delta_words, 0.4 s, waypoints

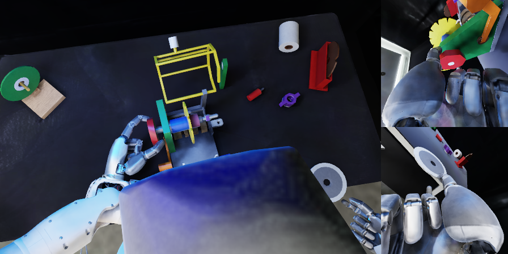R 466 813 -15, -68 13 73, -3 -99 14, 32, tips -48 -74 201, -46 -116 202, -26 -75 100, -5 -78 94, 13 -85 83. L -98 700 165, 85 13 51, -53 24 82, 69, tips -52 59 199, -54 142 200, -25 76 99, -4 78 94, 15 84 84. Camera 814, 0 97 26, 100 0 0

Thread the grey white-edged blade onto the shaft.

R left 17 away 21 tipaway 0 close 1t500501500 L right 0 tipaway 0 close 11i500500500
